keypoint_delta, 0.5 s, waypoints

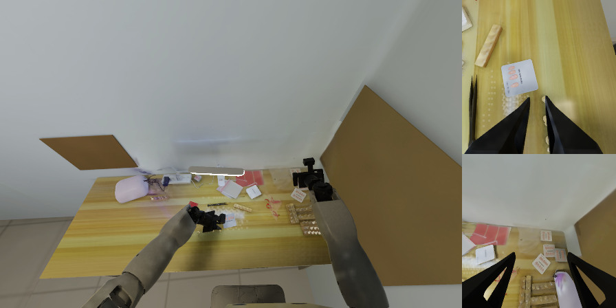R 343 703 453, 6 57 82, 99 -16 3, 89. L -97 933 269, 55 83 -3, -4 0 -100, 26. Base. Camera 978, -3 77 64, 100 4 0

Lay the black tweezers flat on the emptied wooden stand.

R500500500 L498500617493509511481508519 B500500500
